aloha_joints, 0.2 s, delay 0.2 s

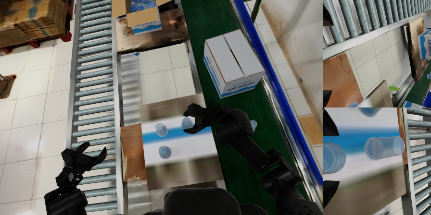R joints -23 -20 32 -117 23 55 79, 426 0 149, 10 69 -71, 99 -14 0, 72. L joints 27 27 46 -132 15 52 -54, 368 443 185, 76 -31 -56, -37 -93 1, 94. Camera 160 -2 1032, 38 12 -92, -9 -98 -16
[0.469, 0.469, 0.809, -2.295, 0.262, 0.903, -0.940, 1.00, -0.410, -0.355, 0.551, -2.037, 0.399, 0.961, 1.378, 0.76]

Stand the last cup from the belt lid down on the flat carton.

[0.469, 0.469, 0.809, -2.295, 0.262, 0.903, -0.940, 1.00, -0.426, -0.397, 0.521, -2.105, 0.395, 1.014, 1.443, 0.76]
